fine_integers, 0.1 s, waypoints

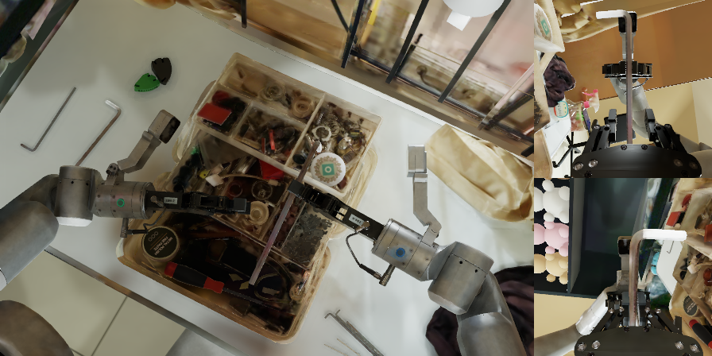R 377 155 295, -9 99 -9, 19 -7 -98, 9. L 308 213 279, 51 -85 13, -18 4 98, 33. Camera 157 48 1135, 24 17 -96, 60 -80 0
37726,15454,29489,-16429,-2226,-726,880,30754,21338,27917,14314,2918,5534,3257

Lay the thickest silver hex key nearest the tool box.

37733,15933,29771,-16297,-2213,-724,0,30697,20939,28129,14091,2899,5441,3180
